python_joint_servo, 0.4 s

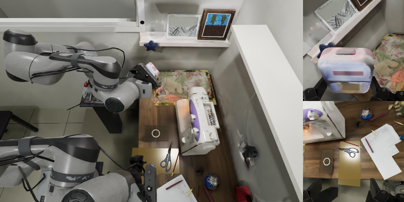R joints 1 -55 -12 -155 8 117 -9, 347 -313 388, 31 26 -92, 1 -96 -27, 88. L joints 26 -57 -68 -142 11 107 -62, 351 187 381, 34 82 -47, 66 -56 -50, 80. Camera 376 -380 1064, -1 50 -86, 100 1 0
right.servo_j([0.023, -0.955, -0.206, -2.705, 0.148, 2.038, -0.158])
right.gripper.move(0.088)
left.servo_j([0.460, -0.998, -1.178, -2.479, 0.200, 1.873, -1.082])
left.gripper.move(0.080)

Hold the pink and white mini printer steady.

right.servo_j([0.127, -0.791, -0.292, -2.591, 0.288, 1.910, -0.155])
left.servo_j([0.348, -0.983, -1.231, -2.500, 0.227, 1.918, -0.960])
left.gripper.move(0.040)
